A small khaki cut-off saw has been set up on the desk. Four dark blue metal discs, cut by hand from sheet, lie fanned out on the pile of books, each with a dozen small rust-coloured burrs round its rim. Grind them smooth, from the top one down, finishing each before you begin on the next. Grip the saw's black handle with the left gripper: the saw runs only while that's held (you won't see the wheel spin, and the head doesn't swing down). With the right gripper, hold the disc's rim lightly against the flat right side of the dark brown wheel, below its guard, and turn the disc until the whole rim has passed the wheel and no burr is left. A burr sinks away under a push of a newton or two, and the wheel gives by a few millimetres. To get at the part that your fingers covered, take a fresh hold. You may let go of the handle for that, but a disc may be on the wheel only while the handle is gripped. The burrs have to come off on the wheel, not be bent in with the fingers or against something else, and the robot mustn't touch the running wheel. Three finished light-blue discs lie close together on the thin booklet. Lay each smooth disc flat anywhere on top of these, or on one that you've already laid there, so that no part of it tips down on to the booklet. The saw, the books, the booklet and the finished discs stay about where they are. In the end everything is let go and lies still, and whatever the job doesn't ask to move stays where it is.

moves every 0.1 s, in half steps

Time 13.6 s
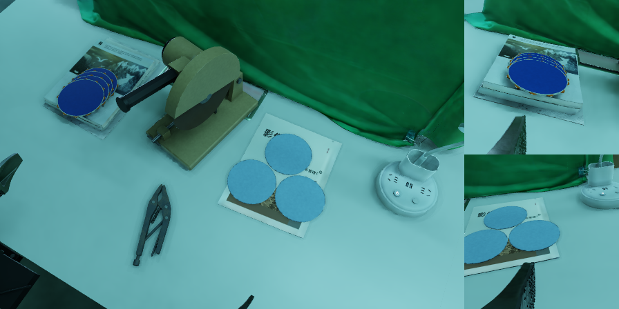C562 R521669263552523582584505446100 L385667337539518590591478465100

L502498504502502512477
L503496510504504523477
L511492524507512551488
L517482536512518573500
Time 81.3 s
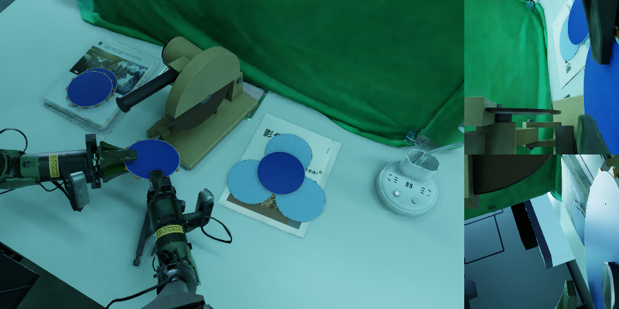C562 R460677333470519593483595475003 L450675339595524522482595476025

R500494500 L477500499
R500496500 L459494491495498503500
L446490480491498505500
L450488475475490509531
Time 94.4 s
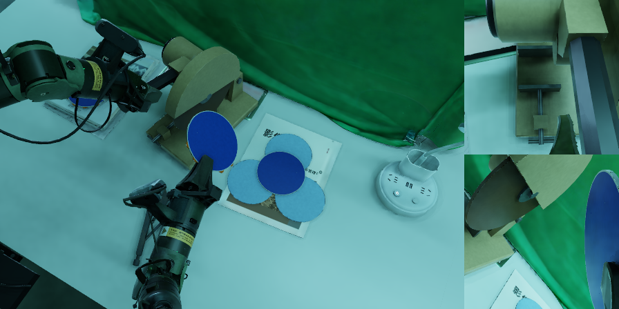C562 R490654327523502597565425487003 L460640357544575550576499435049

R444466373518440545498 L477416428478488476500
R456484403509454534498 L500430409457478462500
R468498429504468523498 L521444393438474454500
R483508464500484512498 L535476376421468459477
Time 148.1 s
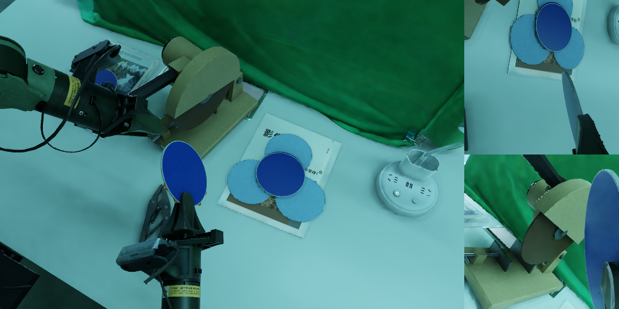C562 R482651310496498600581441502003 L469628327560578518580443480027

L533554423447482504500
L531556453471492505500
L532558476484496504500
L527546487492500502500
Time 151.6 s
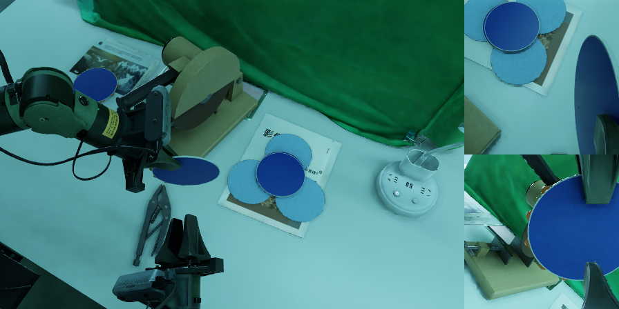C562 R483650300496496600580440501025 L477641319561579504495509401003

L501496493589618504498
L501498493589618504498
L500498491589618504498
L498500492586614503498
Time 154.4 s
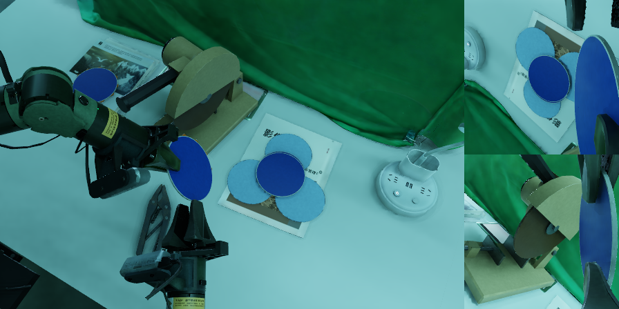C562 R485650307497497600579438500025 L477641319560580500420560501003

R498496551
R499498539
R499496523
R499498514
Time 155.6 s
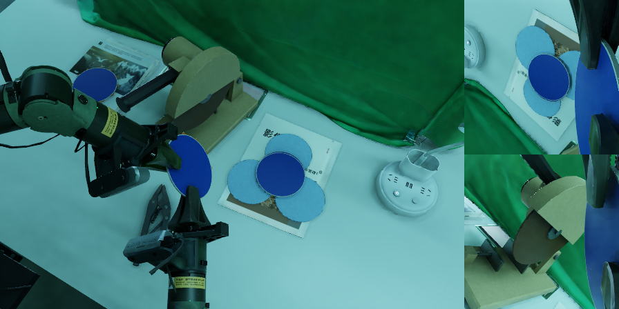C562 R485651313497497600579438501003 L477641319560580500420560500016

R500496500 L503500496500500500516
R502494499
R502494499 L501504502
R500494500 L501506502
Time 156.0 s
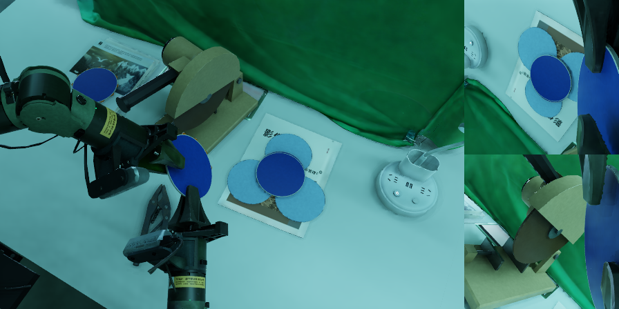C562 R485651313497497600578438501003 L477640319561579500421561500025

R502494499 L501506502
R502494499 L494498501
R501496497 L488490502
R501496497 L473474505498494501500
R499496498 L460458510494488501500
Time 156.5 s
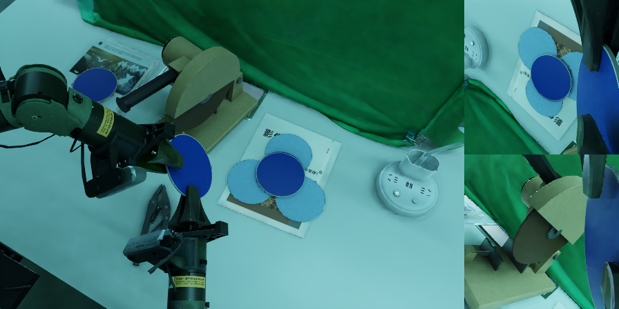C562 R485651313497497600578438501003 L476638319561579500421561499025

R499496498 L455456529482462501527
L454464545473438501527
R505498509499502510498 L458482566461410496514
R508498519499506519498 L462492580452390492500
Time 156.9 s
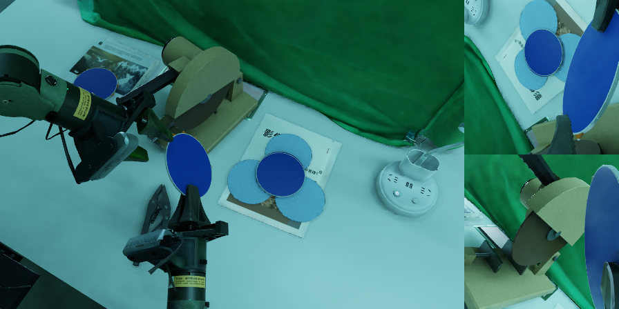C562 R485650314497496600579439500003 L469632325561578509429560463051

R519502542499514544498 L465498590448380485500
R527510563497520561498 L464500593448378480500
R535518577498528581498 L465500590449378473500
R536522583503532589498 L464498588451378468500
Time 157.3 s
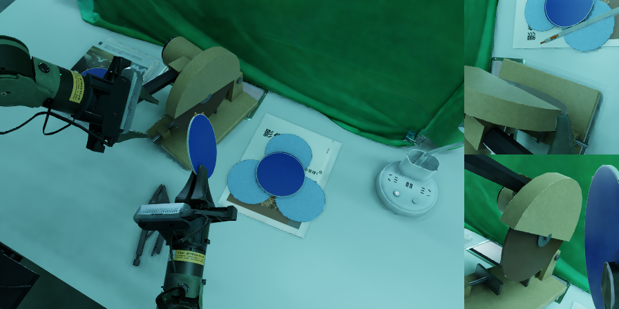C562 R488649322508496600593463491003 L465632336558578525470549418051

R536530583508534594498 L464502584452380462500
R536534578512534594498 L464508581453382460500
R532538571517534593498 L467518573456388460500
R529542566521534593498 L469526569457392459500
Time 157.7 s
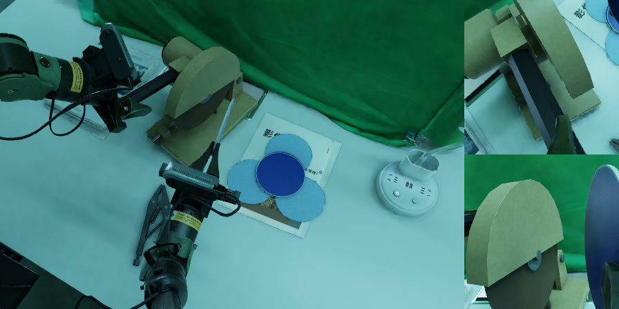C562 R494653336530500595594516471003 L460633347551576541538524410051

R526546561525536591498 L482538562467414468500
R523550558528536589498 L495548557475432475500
R519556551532538587498 L509556550486462487500
R516560546533538587498 L517558543494480494500
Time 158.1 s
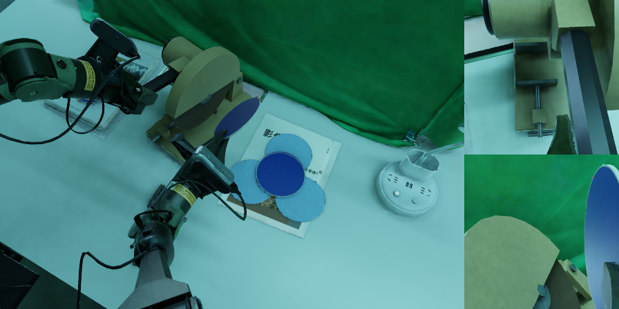C562 R498660347551505586559570460003 L460640356544576549574501433051

R510564540537538585498 L516546534499492498500
R507566537538538582498 L513534527
R500568534539536576498 L505520518
R495568532539536572498 L500512512
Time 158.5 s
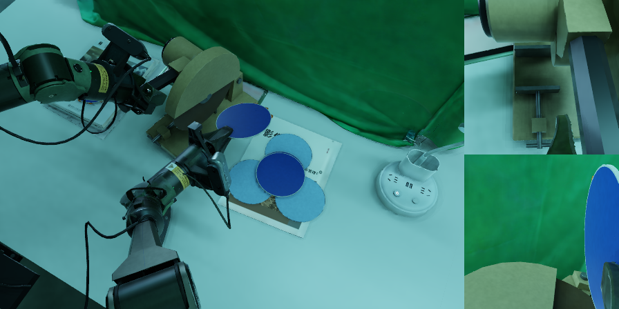C562 R500668354565514574512595472003 L462645359544575549575500434051

R484558529531526556498 L498510508501498502460
R476546527525518541498 L498510508501498502460
R473530522514508522498 L496510509501498502463
R476520518506502511498 L503508501498500501477
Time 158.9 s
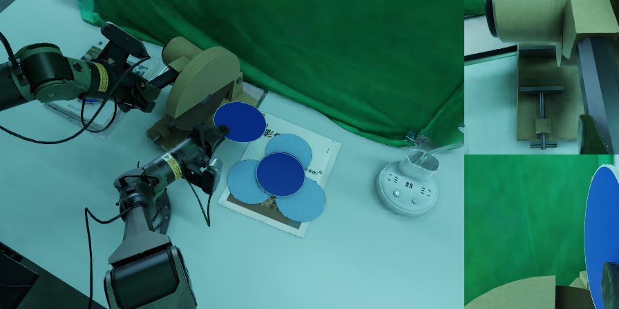C562 R498673358570518569487598487003 L462645360543575550575500434024

R482514510 L503508501498500501477
R489512506 L503506501500500500477
R492514502 L503506501
R492514502 L503506501
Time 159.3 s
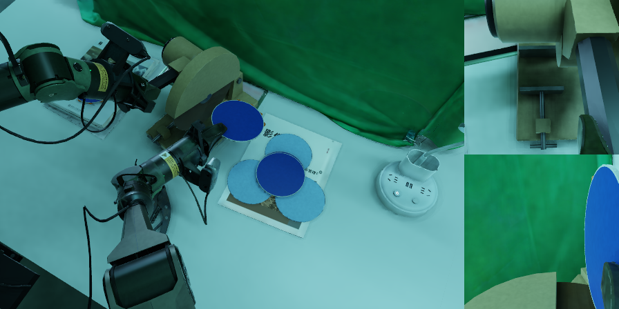C562 R497673359570519569486598488003 L462645360543575550575500434024

R492514502 L503506501
R492512502 L503506501
R492510502 L503506501
R495506503 L503506501
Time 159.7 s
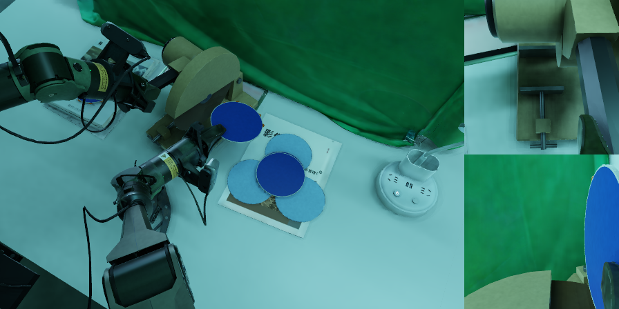C562 R496675359570519569486598487003 L462645360543575550575500434024

R496504502 L501506502
L503506501
L503506501
L503506501
L503506501
R488500507503496501498 L503506501
R477500512503494501498 L503506501
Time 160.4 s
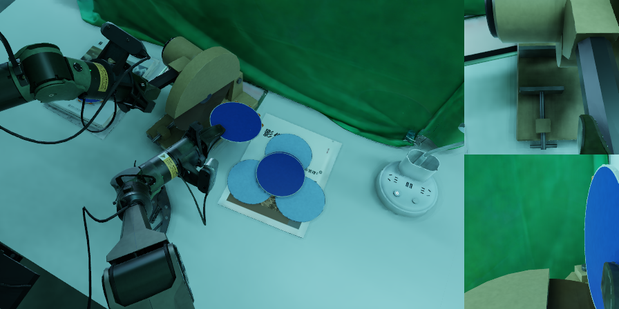C562 R496675359570519569487598486003 L462645360543575550575500434024

R473500517505496504498 L501506502
R471500518505500504498 L503506501
R483500514504496503498 L503506501
R490500507503494501498 L501506502
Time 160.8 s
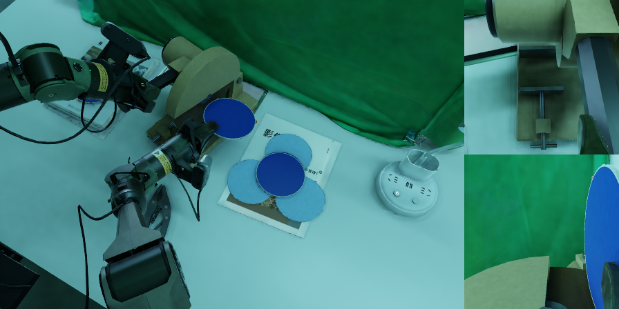C562 R493675362569518570485598488003 L462645360543575550575500434024

R493500504503480494498 L503506501
R497500504504468486498 L503506501
R501496502502454478498 L503506501
R502490504502444474498 L503506501
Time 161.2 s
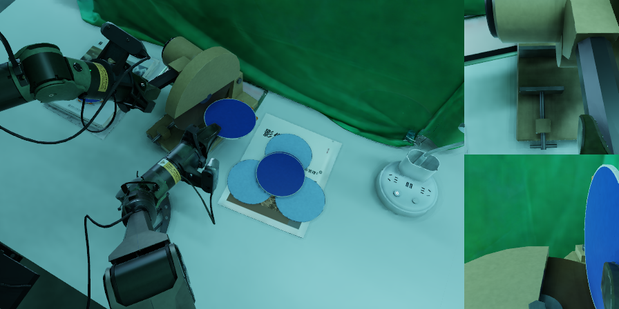C562 R494676361559512580497599487003 L462645360543575550575500434024

R503486501502438470498 L501506502
R504484498502436470498 L503506501
R502482495502436470498 L503506501
R500482491502438470498 L501506502
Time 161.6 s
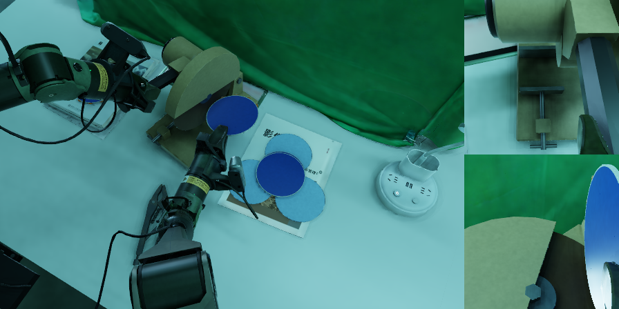C562 R497675360531505595519598489003 L462645360543575550575500434024

R500486488502440470498 L503506501
R500486487502440470498 L503506501
R499488485503444469498 L503504501
R495486482505444468498 L503506501
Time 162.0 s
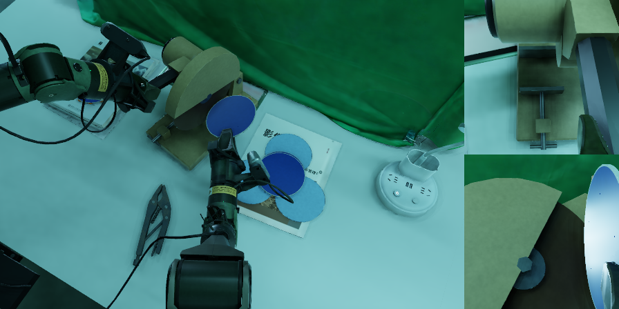C562 R498677358501505600538592495003 L462645360543575550575500434024

R495488482506446465498 L501506502
R492490481508448464498 L501506502
R490492482508450459498 L503506501
R492494486511452458498 L503506501
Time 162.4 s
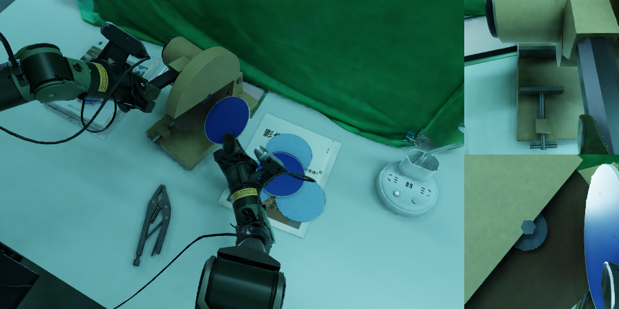C562 R498677355474506596556582510003 L462645360543575550575500434024

R491498487513454452498 L503506501
R488502486515456448498 L501506502
R488504486516460446498 L501506502
R488504486519462442498 L503506501
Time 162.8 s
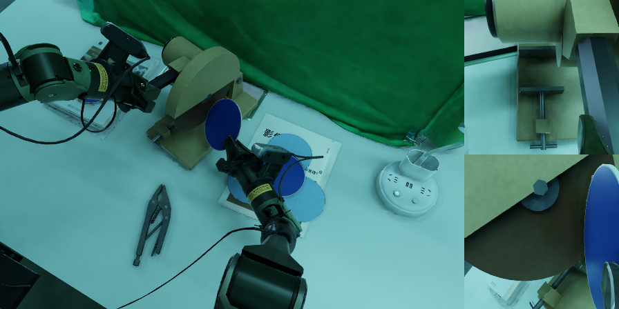C562 R498679354456511589571565527003 L462645360543575550575500434024

R489506488520468441498 L501506502
R488508491521472438498 L503506501
R489510492523478437498 L501506502
R490512494524484435498 L503506501
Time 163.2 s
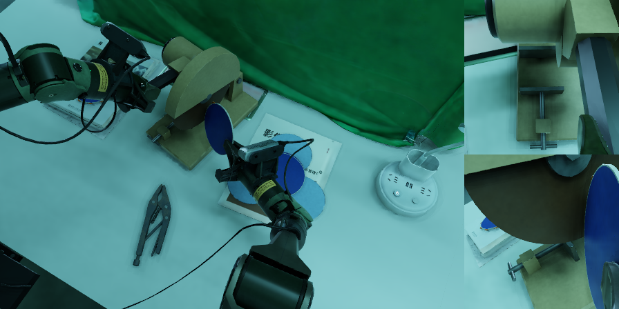C562 R498681352446519582583530547003 L462645360543575550575500434024

R493510495525490434498 L503506501
R494506497527494433498 L503506501
R492504498525500434498 L503506501
R490506499525504436498 L503506501
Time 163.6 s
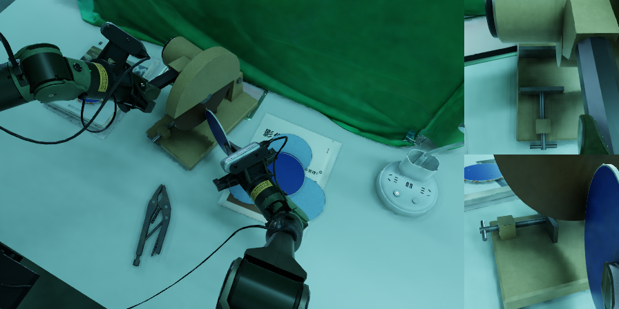C562 R498683352450526583585494553003 L462645360543575550575500434024

R491506500523508437498 L501506502
R494504501521512438498 L503506501
R496504505520516441498 L503506501
R497502504518518445498 L501506502
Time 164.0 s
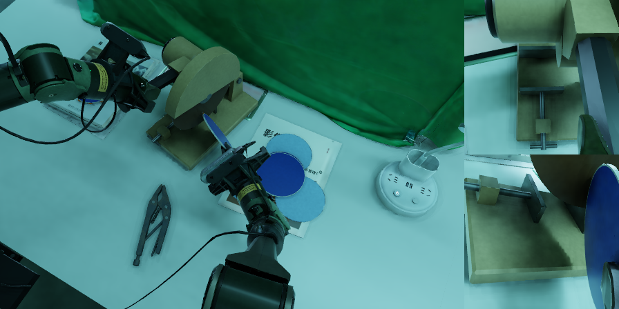C562 R498685353466531589577454545003 L462645360543575550575500434024

R498500505515522448498 L501506502
R497500504512524450498 L503506501
R497498504509530454498 L503506501
R496498502508532459498 L503506501
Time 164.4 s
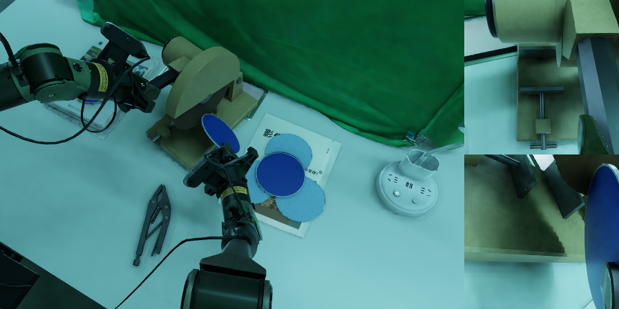C562 R498687354487532594564431533003 L462645360543575550575500434024

R494498501505536463498 L501506502
R493498499504538466498 L503506501
R490500499501542468498 L503506501
R490502499501544468498 L503506501
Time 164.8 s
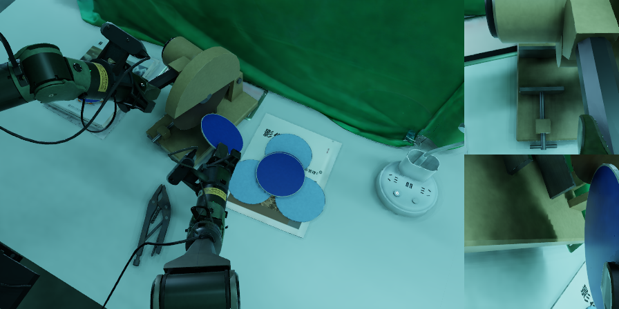C562 R497687354509532594554419522003 L462645360543575550575500434024

R489502501500548470498 L501506502
R489498504500550470498 L501506502
R487494505499554473498 L503506501
R486490508499556473498 L503506501
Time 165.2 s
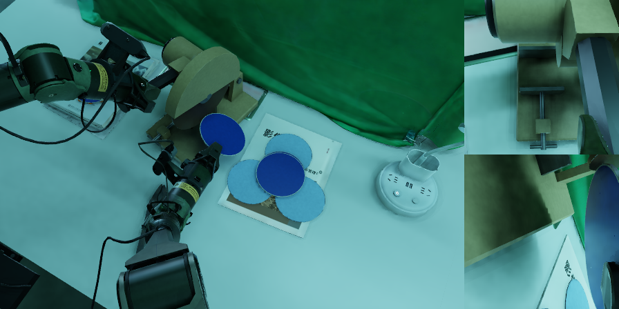C562 R494688354542528586541409509003 L462645360543575550575500434024

R488486507499550478498 L503506501
R489482506499542482498 L503506501
R494482506501530490498 L503506501
R494482506503520494498 L503506501
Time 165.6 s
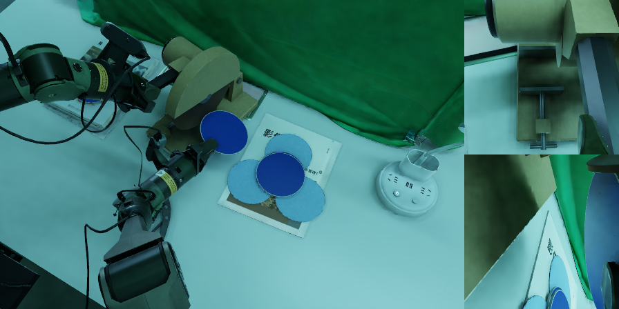C562 R493687355563523574532405502003 L462645360543575550575500434024

R496484505505508497498 L501506502
R496486505507500501498 L501506502
R504488498505498502498 L501506502
R511488492503498501498 L503506501
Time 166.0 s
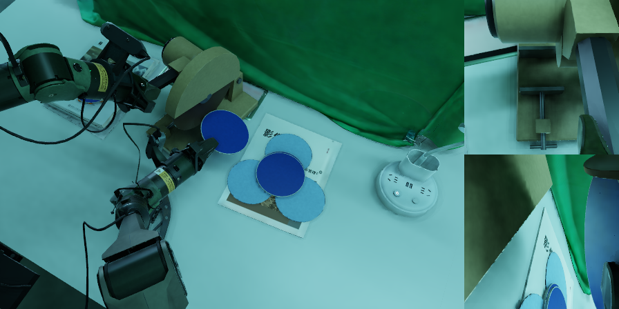C562 R493686355565523572531405502003 L462645360543575550575500434024

R519486485500500500498 L503506501
R525484479 L501506502
R521486484 L503506501
R518490490 L503506501
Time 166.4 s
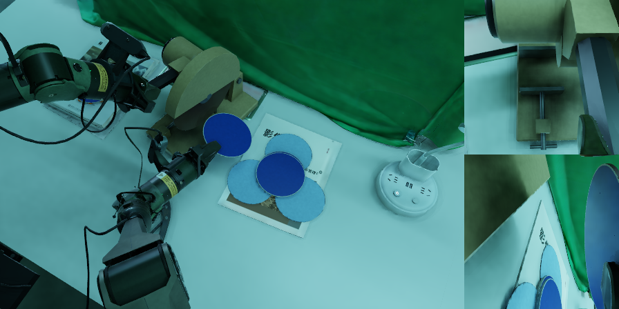C562 R495686353565523573530405504003 L462645360543575550575500434024

R512492498 L503506501
R511492499 L501506502
R511490499 L501506502
R509490500 L503506501
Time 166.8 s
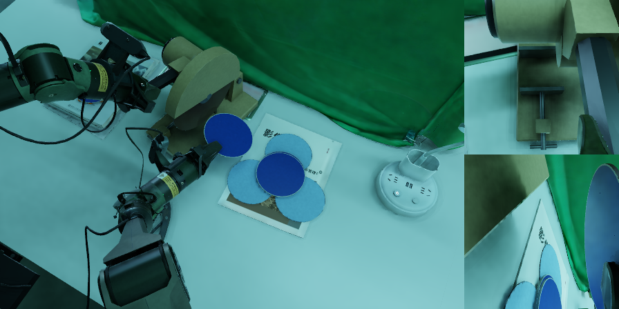C562 R495685353565523573530405503003 L462645360543575550575500434024

R508492498 L501506502
R504496500 L501506502
L503506501
L503506501
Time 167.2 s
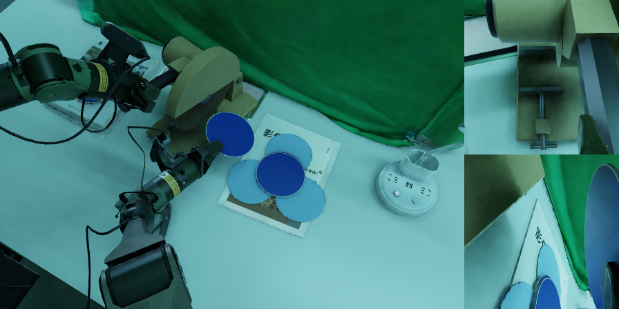C562 R496685353565522573531405501003 L462645360543575550575500434024

L501506502
L501506502
L503506501
R506500499506502506498 L503506501
R513498500514502513498 L503506501
R531498499531502531498 L503506501
R544496501544502547498 L503506501
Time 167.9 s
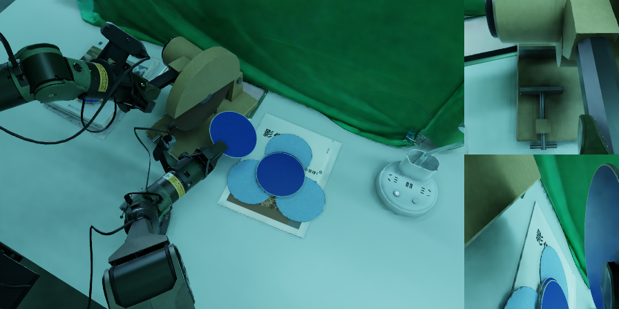C562 R499685352563522574541409492003 L462645360543575550575500434024

R553496501555500563498 L503506501
R555496500561500574498 L503506501
R552496499564500584498 L501506502
R547498499561500587498 L501506502
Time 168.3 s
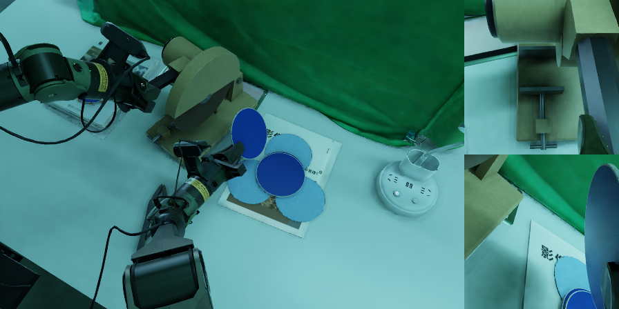C562 R508685352556521580573441465003 L462645360543575550575500434024

R544498497559500591498 L503506501
R540500494555500593498 L503506501
R538502491551502598498 L501506502
R536502487547502599498 L501506502
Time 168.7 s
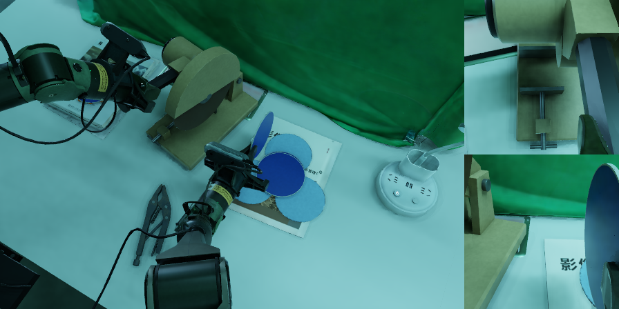C562 R515686352546523586589499453003 L462645360543575550575500434024

R534506484541506601498 L503506501
R533508482539506602498 L503506501
R531512478533510603498 L501504502
R531514474530512602498 L501506502
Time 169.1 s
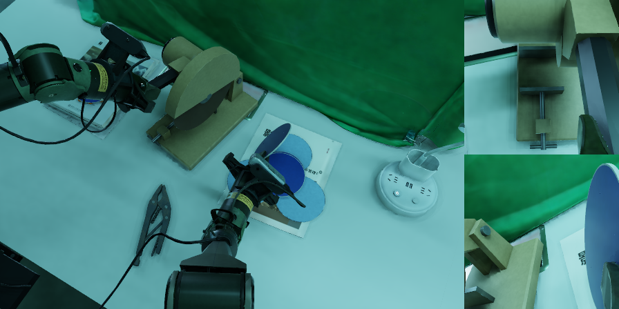C562 R520687348536529589568557454003 L462645360543575550575500434024

R528518469524516603498 L503506501
R528522464522520604498 L501506502
R526524461517522598498 L501506502
R525524462513524591498 L503506501
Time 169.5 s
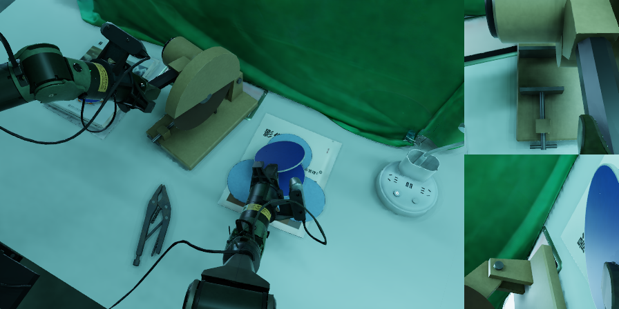C562 R524689343529536589525587457003 L462645360543575550575500434024

R517520468510518568498 L503506501
R513514477505514547498 L501506502
R505506488504508525498 L501506502
R503500496501504511498 L503506501
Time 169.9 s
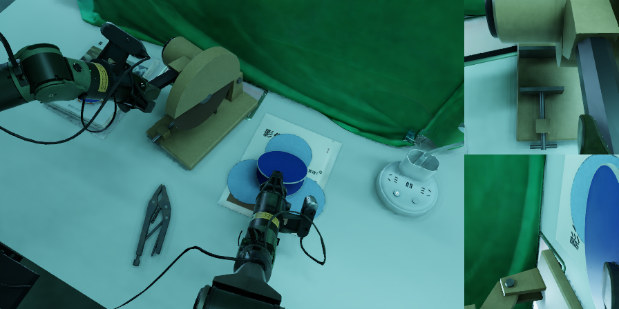C562 R526692338525542587491591459003 L462645360543575550575500434024

L503506501
L501506502
L501506502
R504498503 L503506501
R503498501 L503506501
R503498501 L501506502
L503506501
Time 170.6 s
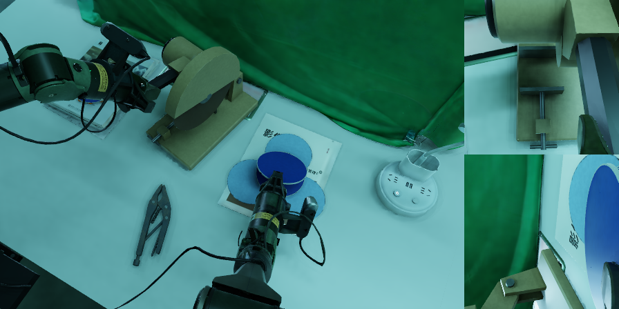C562 R526692338525542587490591459003 L462645360543575550575500434024

L503506501
L503506501
L501506502
L501506502
R501502502 L503506501
R501506502 L503506501
R501514502 L501506502
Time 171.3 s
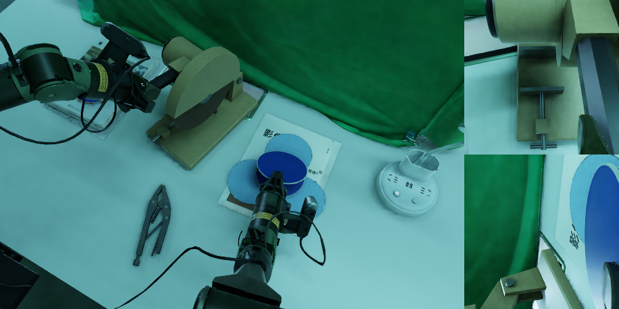C562 R526692338525542587491591459003 L462645360543575550575500434024

R501522502 L503506501
R500524500 L501506502498500501540
R500522500 L501506502498500501540
R499518498498500501514 L500504500499500503540
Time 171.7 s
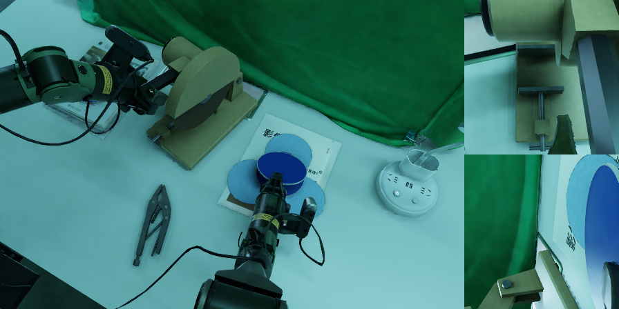C562 R526694339525541588491591460005 L463647360543576550575501434058

R499516498496500502507 L496492500500498500526
R499516498492500502518 L490478494502498499511
R499520498487500505513 L487470489
R500522500482500505527 L476450477
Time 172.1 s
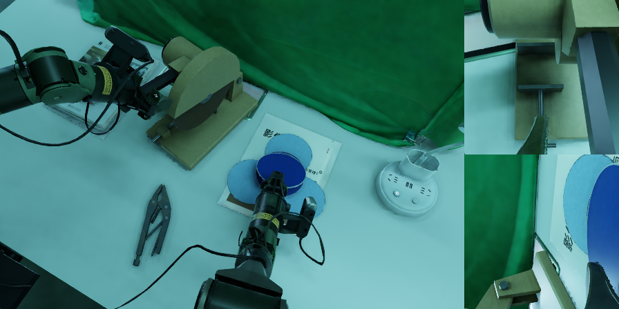C562 R526695339525544586490590457028 L462646359542576549576500435076

R500524500481500506521 L466432466
R501520502481500506524 L453412480504498495500
R502518504482500505515 L443402499510498493500
R498512496489500504507 L438410536519500492500
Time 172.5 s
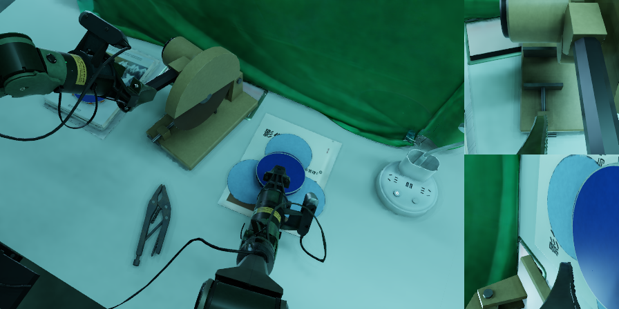C562 R527697340524551583488586451056 L457636357544574551576500435076

R496510489492500502500 L434424563524504494500
R493506474 L442472582532518505500
R488506461 L456512586539530517500
R471496452496498502500 L462564580545544532500
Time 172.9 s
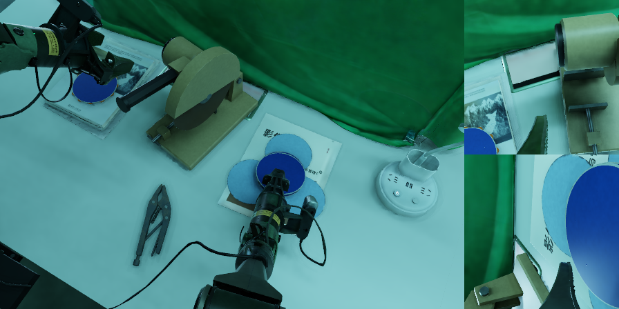C562 R526697337524552582488585449057 L447631370546566559572511432076

R459480454502494504500 L463596575547550540500
R420462466510486506469 L453608569549552544500
R386456478516478509469 L444608565550550546500
R344458485523466513482 L431604558550544546500
